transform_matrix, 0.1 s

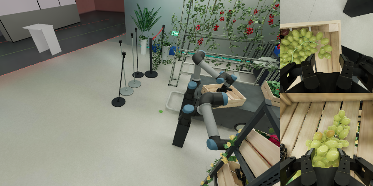R 374 -1010 446, 16 -91 -38, -99 -15 -5, 47. L 349 214 182, -29 -13 -95, -87 -37 31, 54. Camera -110 -1486 1349, -28 72 -63, 93 37 0
right matrix: 0.009 -0.987 0.159 0.374 -0.383 -0.151 -0.911 -1.010 0.924 -0.052 -0.379 0.446; gripper: 0.047
left matrix: 0.392 -0.874 -0.288 0.349 -0.920 -0.371 -0.126 0.214 0.003 0.315 -0.949 0.182; gripper: 0.054

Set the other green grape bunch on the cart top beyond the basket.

right matrix: 0.006 -0.987 0.161 0.374 -0.393 -0.151 -0.907 -1.013 0.920 -0.058 -0.389 0.443; gripper: 0.009
